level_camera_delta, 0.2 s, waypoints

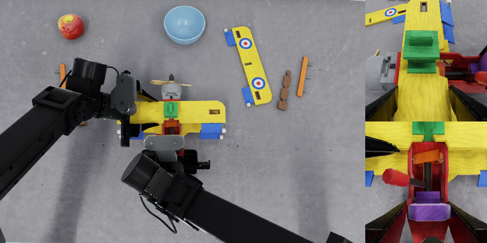R -26 691 163, 0 76 65, 100 0 0, 44. L -68 656 249, 77 62 13, 1 18 -98, 54. Camera 766, 0 95 32, 100 0 0

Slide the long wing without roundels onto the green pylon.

R500500500500500500489 L500500499500500501488
